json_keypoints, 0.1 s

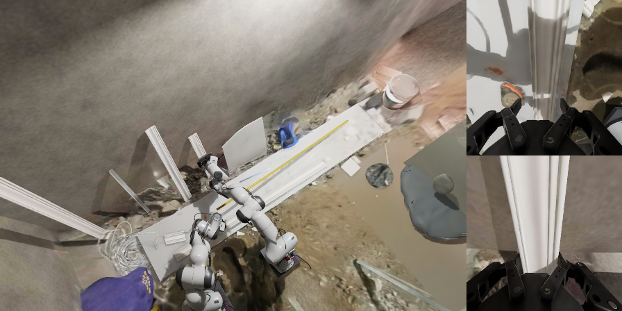R 947 -228 164, 79 0 -61, -1 -100 -1, 78. L 400 52 98, -1 31 -95, -100 -2 1, 88. Camera 0 -1 2371, 34 -19 -92, -55 -84 -3
{"right": {"points": [851.6, -227.2, 237.5, 947.2, -178.5, 164.6, 946.2, -276.8, 163.9]}, "left": {"points": [401.7, 14.7, 211.6, 345.8, 50.9, 98.1, 454.1, 53.2, 97.1]}}

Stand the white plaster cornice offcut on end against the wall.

{"right": {"points": [858.9, -222.2, 244.1, 955.3, -193.6, 172.6, 955.4, -251.5, 173.0]}, "left": {"points": [388.3, 11.0, 206.2, 333.4, 47.6, 92.2, 441.8, 45.8, 91.0]}}
